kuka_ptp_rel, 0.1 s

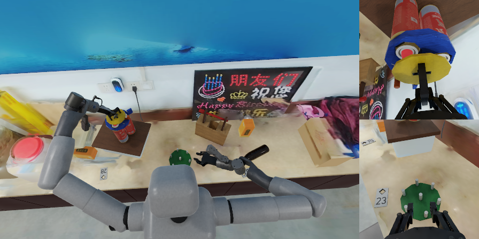R joints 51 91 -85 -129 60 -1 14, 332 -118 202, 45 78 -43, 87 -49 1, 30. L joints -134 51 130 -62 120 -48 67, 548 353 398, 38 -33 -86, 67 74 1, 12. Camera -85 -13 1249, 55 -1 -83, -5 -100 -2

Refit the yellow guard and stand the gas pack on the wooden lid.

R: GRIP(29.7)
L: PTP_REL {A1 0.51, A2 0.48, A3 -0.23, A4 -0.73, A5 -0.41, A6 0.10, A7 -1.11}
L: GRIP(0.0)
